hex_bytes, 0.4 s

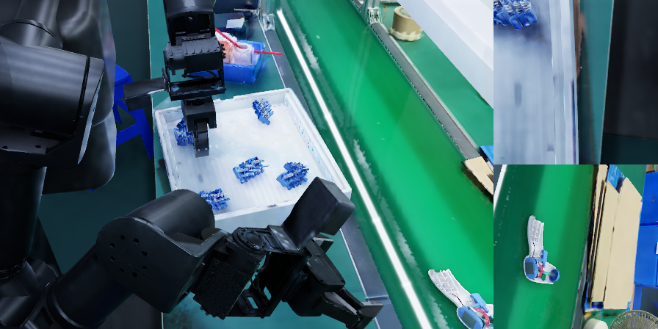R 141 574 410, 77 54 35, 42 -1 -91, 107. L -95 662 779, 0 100 1, -24 -1 97, 0. Camera 780, -1 67 74, 100 1 0

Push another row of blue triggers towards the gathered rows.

8008008008008008000007DB5797F2800800800FFF
